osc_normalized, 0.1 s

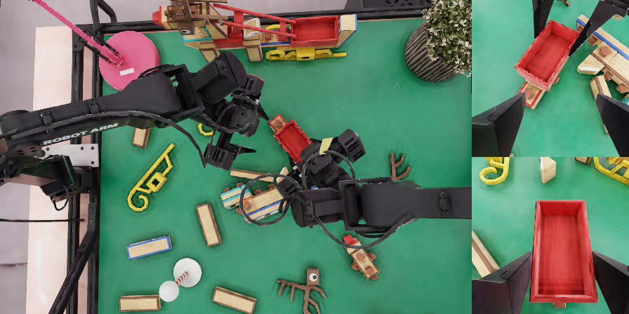R 60 -60 76, 54 43 -72, 62 -78 -1, 52. L 94 33 120, -24 -59 -77, -93 37 1, 64. Camera 13 -20 822, 5 13 -99, 0 -99 -13

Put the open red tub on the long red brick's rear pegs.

[-0.007, -0.006, -0.010, -0.009, 0.002, 0.002, 0.05, 0.000, 0.000, 0.000, 0.000, 0.000, 0.000, -0.65]
